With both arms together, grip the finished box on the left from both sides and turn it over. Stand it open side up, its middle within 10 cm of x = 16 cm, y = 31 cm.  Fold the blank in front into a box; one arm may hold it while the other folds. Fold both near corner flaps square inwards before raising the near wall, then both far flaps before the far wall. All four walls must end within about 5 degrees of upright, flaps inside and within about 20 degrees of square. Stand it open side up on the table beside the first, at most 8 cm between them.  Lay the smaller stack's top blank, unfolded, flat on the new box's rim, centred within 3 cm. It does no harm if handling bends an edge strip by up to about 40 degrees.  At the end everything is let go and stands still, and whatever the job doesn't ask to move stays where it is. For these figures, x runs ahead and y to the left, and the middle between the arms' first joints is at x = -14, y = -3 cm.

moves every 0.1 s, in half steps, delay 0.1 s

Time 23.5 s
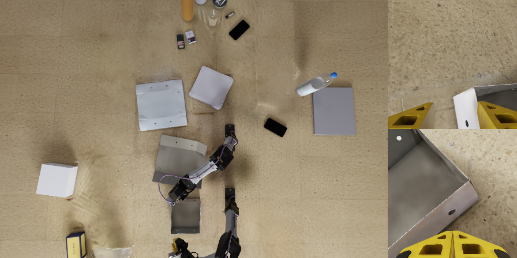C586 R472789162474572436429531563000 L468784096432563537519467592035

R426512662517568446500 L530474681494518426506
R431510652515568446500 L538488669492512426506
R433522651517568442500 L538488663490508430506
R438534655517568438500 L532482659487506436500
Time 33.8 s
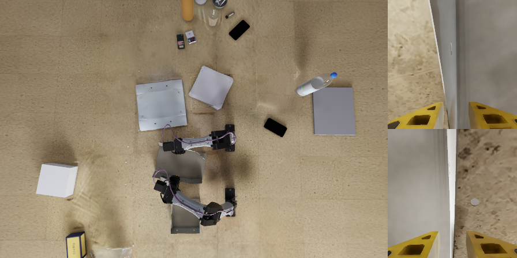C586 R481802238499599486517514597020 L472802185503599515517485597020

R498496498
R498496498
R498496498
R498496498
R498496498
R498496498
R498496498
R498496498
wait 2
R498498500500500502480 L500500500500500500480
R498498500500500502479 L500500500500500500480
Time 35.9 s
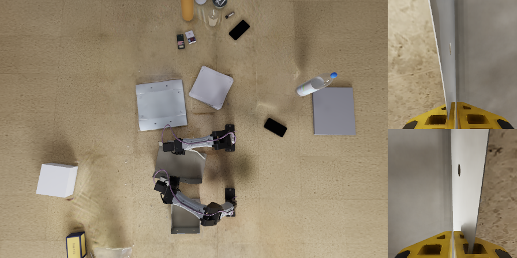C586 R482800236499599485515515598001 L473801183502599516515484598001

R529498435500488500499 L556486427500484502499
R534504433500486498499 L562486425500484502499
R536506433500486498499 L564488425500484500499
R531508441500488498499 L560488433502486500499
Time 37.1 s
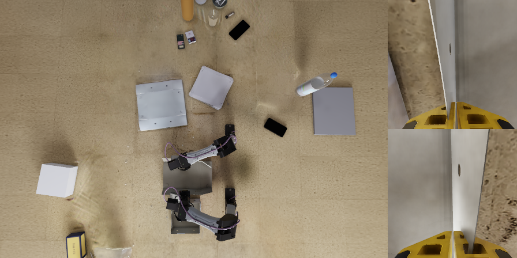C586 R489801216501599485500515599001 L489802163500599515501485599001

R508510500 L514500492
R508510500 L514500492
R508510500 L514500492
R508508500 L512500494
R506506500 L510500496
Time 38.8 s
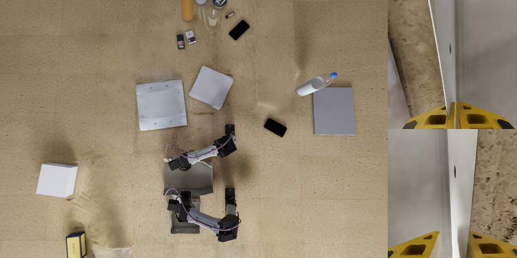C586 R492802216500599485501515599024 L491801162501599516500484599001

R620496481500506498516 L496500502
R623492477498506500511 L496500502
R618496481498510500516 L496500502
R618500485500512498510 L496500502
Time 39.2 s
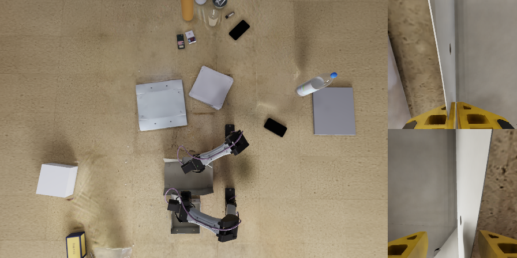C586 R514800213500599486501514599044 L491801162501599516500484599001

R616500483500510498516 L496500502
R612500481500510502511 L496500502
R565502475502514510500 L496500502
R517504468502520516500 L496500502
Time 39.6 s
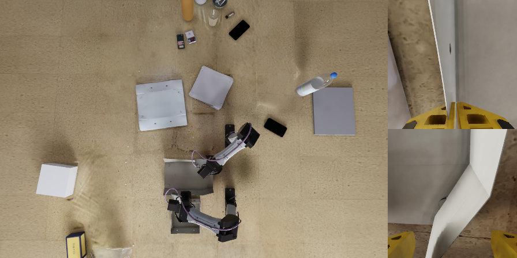C586 R534799210498599485500515599060 L491801162501599516500484599001

R479504466502528522500 L496500502
R469506463503530526500
R457506457503534534488 L496500502
R443506453505540540488
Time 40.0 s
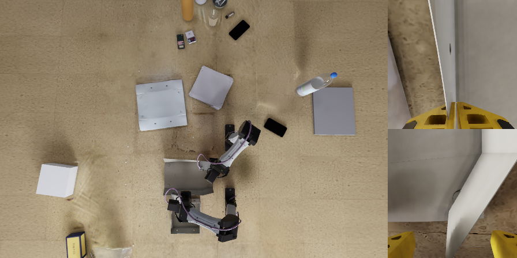C586 R533799205485598487510514598055 L491801162501599516500484599001

R433502452505538536493
R429498454505534530500
R431496464504528520500
R437498475504522514500
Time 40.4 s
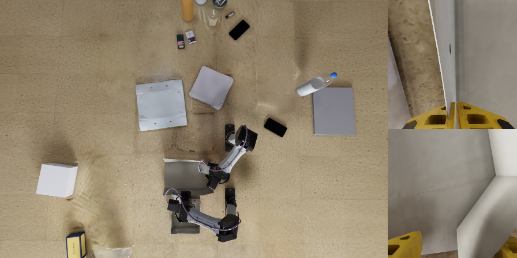C586 R525800199470595494523513596048 L491801162501599516500484599001

R448502487504518506500
R454504497506516502500
R470490505510512498500
R484476512512506496500
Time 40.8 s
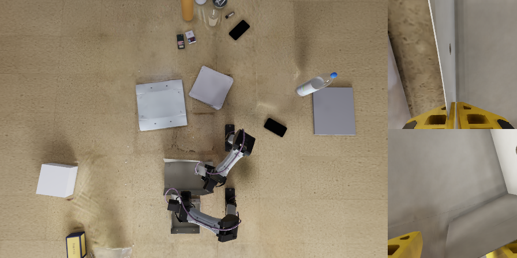C586 R519799198468595497530514594048 L491801162501599516500484599001

R500446504510492494500
R512424500508480494500
R478440519500460482500
R443464541495442470500
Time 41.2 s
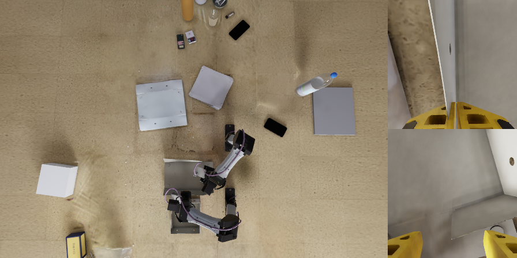C586 R518789196470595494525513596048 L491801162501599516500484599001

R416494572497438460506
R416506578497434454506
R406512566493438458508
R391514560491444464500
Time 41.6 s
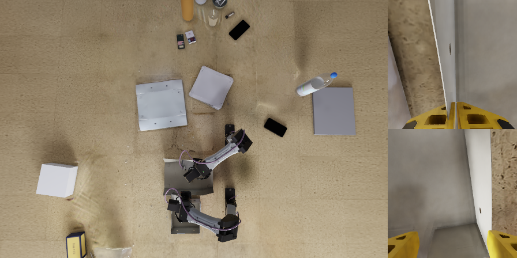C586 R499786212488599489511513599055 L491801162501599516500484599001

R419550526490464480500
R452586493492480492500
R500594478496486492488
R509586474498490490488
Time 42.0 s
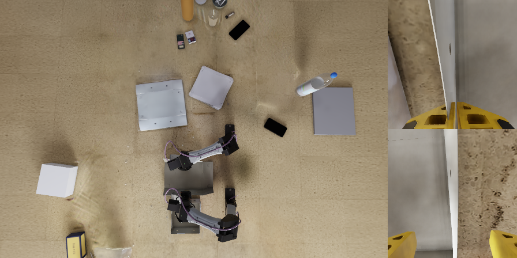C586 R489795217497599487503514599053 L491801162501599516500484599001

R504556486498492492475
R502536496498494494481
R502524498498496494490
R502522498498496494500
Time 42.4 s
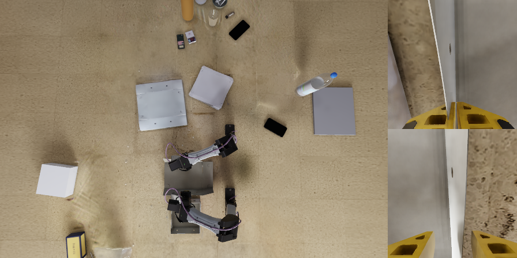C586 R490799217498599487501513599028 L491801162500599515500485599001

R502520496498496494500
R502520496498496494500
R502520496498496494500
R502520496498496494500
R504518496498496494500
R504514498498498494500
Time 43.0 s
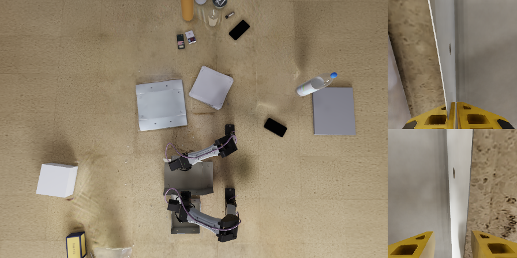C586 R490801216500599486500514599028 L491801162500599515500485599001

R502508498
hold
hold
hold
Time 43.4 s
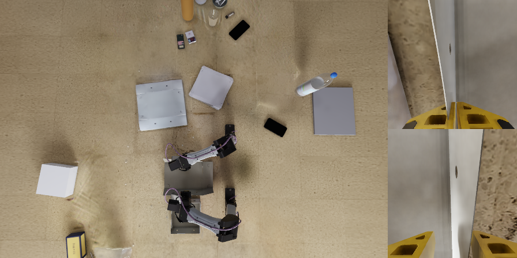C586 R491802216502599485500515599028 L491801162500599515500485599001

R498498502500500502486 L504500500500498500519
R498498502500500502486 L506500502500496500519
R498498502500500500478 L550500507500496500524
R500500502502500500485 L594498512500494498511
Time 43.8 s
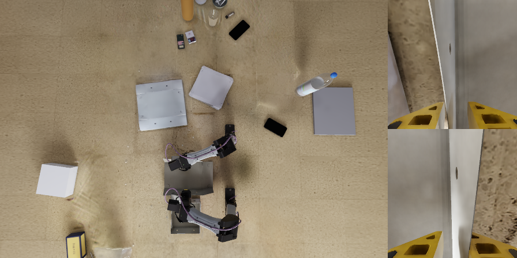C586 R490802216501599485500515599003 L491802162500599516498484599023

R500498502 L634494515498494498516
L642484517498494500511
L640486515498492498516
L644492511498490494511
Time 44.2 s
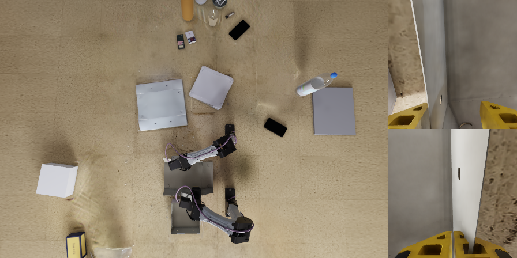C586 R490802215501599485500515599001 L512800165499599516499484599044

L640498509498488496516
L636500509496488498511
L582502516498482508500
L532504521498476516500
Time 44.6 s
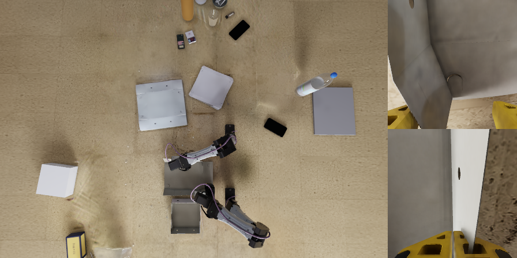C586 R490802215501599485500515599001 L532798169497599517499483599059

L494508522496468520500
L475508523495464526500
L455504533497456538488
R500498496 L439502541497450548488
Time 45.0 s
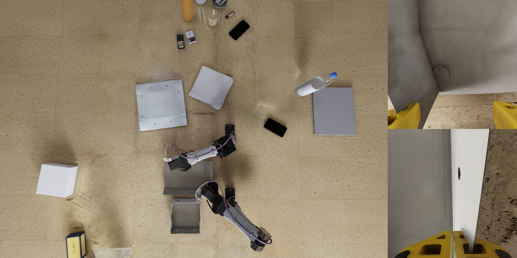C586 R491802216501599486500514599001 L531798175484598514489484598055

R498498496 L433506536495454540493
R498498496 L433510526493460528500
R498498496 L434506512496466518500
R498498496 L436494509500472512500
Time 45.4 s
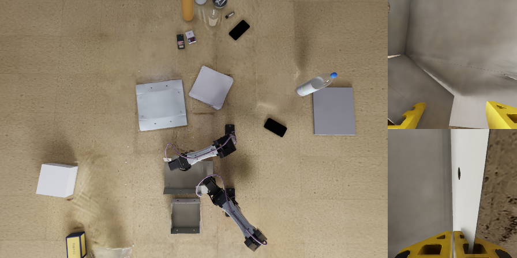C586 R491802216502599487500513599001 L523801181471596505475488596048

R498498496 L446490499500478506500
L456494489498480502500
L478484482494488498500
L497470476492492496500
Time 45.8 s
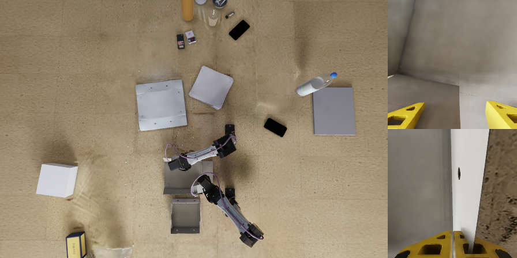C586 R490802216501599487500513599001 L516800181470595502466487593048

R496500500500502502499 L508436482492504498500
R494500500 L514412488492514500500
R486482502502502518499 L516424484494544502504
R478462502505504534499 L518448478492574504500
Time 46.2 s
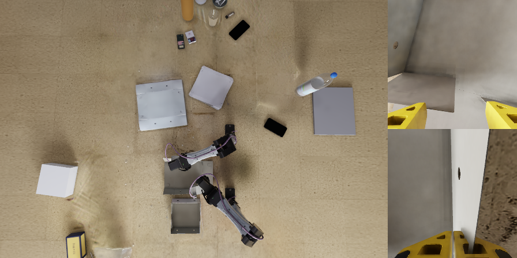C586 R490802216501599486500514599001 L515788182469595504471487595049

R474426501507506562499 L529480467488590500508
R472394499508506584499 L531494461484594496506
R480372496506506604499 L535500461484594496508
R480366494503508616499 L537502461484596496505
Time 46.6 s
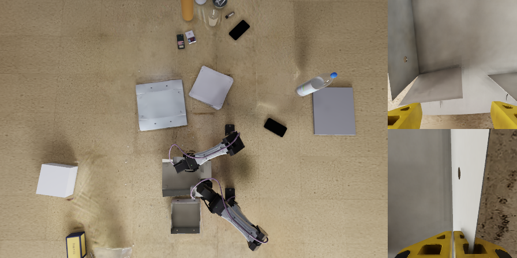C586 R491790215471595490495509599001 L517784177471595511510491599058

R496386496499508620499 L539500463486598496508
R504398498493510620499 L539500463488598496505
R510424502490510610499 L539498465488598496508
R512434502486510602499 L539496467490598496505
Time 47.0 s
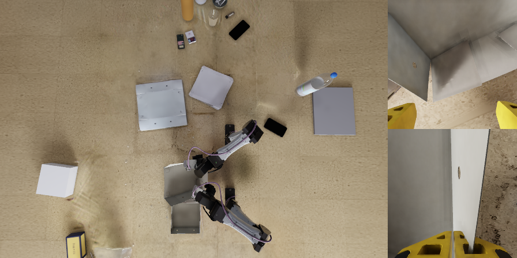C586 R498781214429569488486503599001 L520783170478596515549498587068

R510454504484508584499 L537492469492598498508
R512470506482506568499 L533486471494598500505
R510492508485504540499 L531480473494598502508
R510510510492500520499 L529480475496598502506
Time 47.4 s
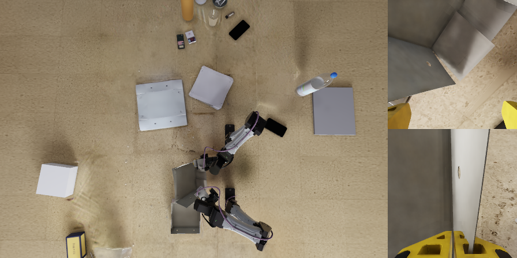C586 R503783215412545485484502599001 L523782164487598517581501559077

R510516510498498488499 L531482473494596500508
R512524510503494462499 L531486473494596496505
R510518508503494436499 L529488473494588496508
R508512506504492418499 L525488475496582496506
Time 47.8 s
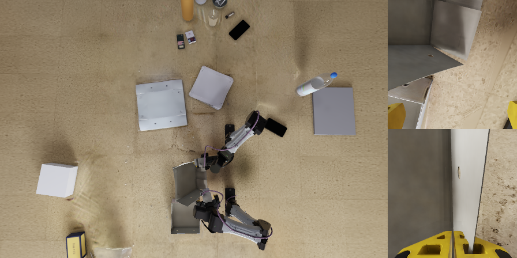C586 R502783216418555484484504599001 L524779159493599516598504520086

R502514502502494406499 L516490486500548496500
R502518500498496398499 L508494496504516498500
R500532500496498400499 L505502528504498498500
R504540500496498404499 L503506556506492500500
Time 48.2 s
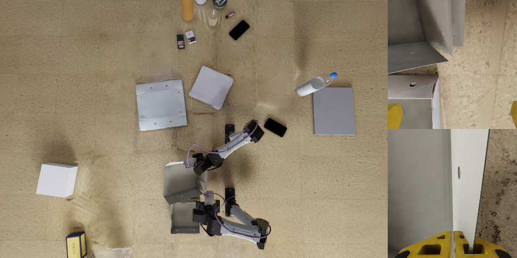C586 R495783216450585486490510599001 L524778157496599515600503504089

R508552498496498414499 L502510576506494500500
R508554498496496424499 L502514580506492498500
R508554498497496440499 L498516580506492500500
R506550498497496452499 L492514582506496504500
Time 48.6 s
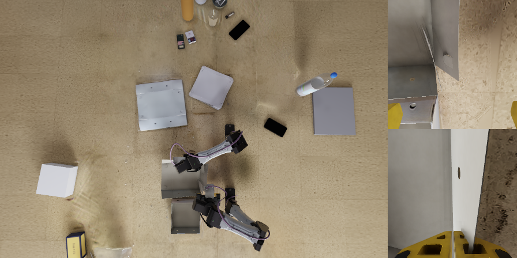C586 R490792216487598486498513599001 L525779170497599516600503501089

R504540498497496470499 L475536563506498506500
R502534498496498480499 L455556543508498508500
R504524500498498492499 L459584527506496506500
R500518500 L472600521504496504500
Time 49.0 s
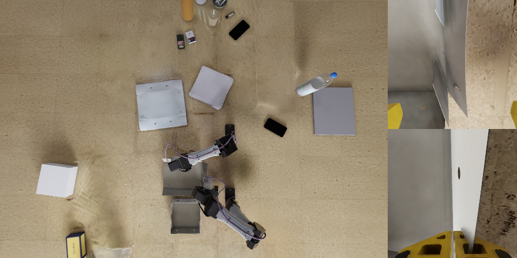C586 R490798216500599486501514599001 L521787178496598518600505499089

R500514500 L488598518502496502500
R502516502 L494588516502498502500
R504516502 L500564510502498500500
R506516504500498498499 L506544504500500498500
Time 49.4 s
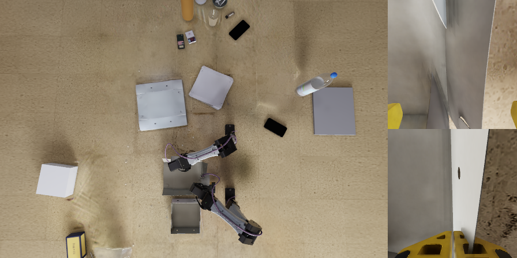C586 R490799215500599486500514599001 L520801179497599516600503501089

R506512504 L506520500500500496486
R506512504 L508508496500502496486
R504510504 L504498494500500496472
R506512502 L498490496500500498480
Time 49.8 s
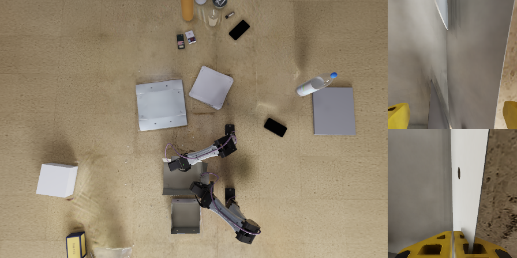C586 R490799215500599486500514599001 L520803180497599516600503501067

R504510502 L498490498502500498489
R504508502 L498492498
L504498494
L506500496
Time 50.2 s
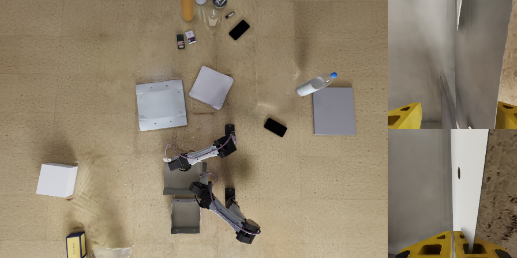C586 R490801216501599486500514599001 L519802180496599517600504501056

L506500498
L506500498
L506500498
L506500500
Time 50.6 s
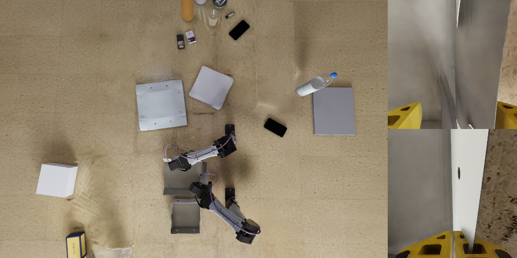C586 R490801216501599486499514599001 L519802179497599516600503501056

L504500502
L504500502
hold
hold
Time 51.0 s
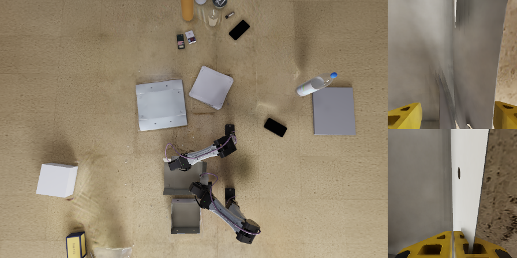C586 R490801216501599486499514599001 L519802179498599517600502501056

hold
hold
R494504500500500500519 L498500500500500500478
R486508500500500502519 L494502500500502500478
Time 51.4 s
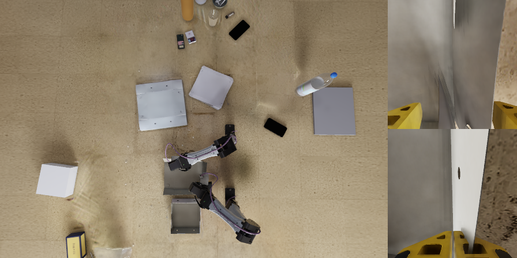C586 R490801216501599486500514599005 L519802180498599517600502501046

R448506499502500512518 L492502500500502500470
R412500498502502522505 L492504500500500500481
R382492495501502530507 L494504502498500500474
R366484495501502534505 L494502504500500502483
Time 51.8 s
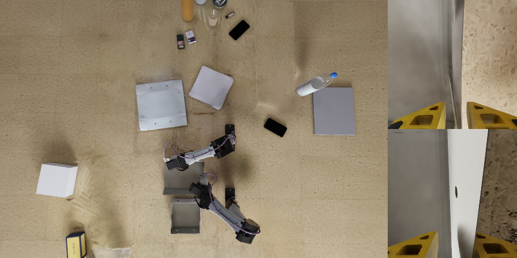C586 R483803216497599486500514599025 L519802179498599517600502501004

R366482497501502534507 L494502504
R370484499503502534505 L494502502
R376486495503494532506 L496500502
R378484489501486532500
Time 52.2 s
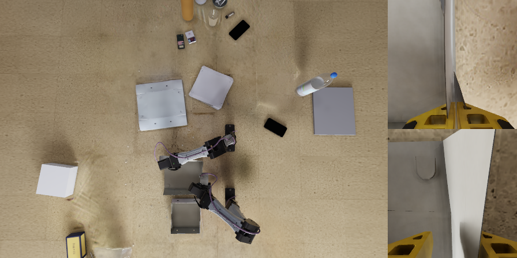C586 R464802216483598486499514599033 L519802179499599517600501501001

R417484476499460530496
R457482467499436526500
R489482460500420520493
R499482450498410520500
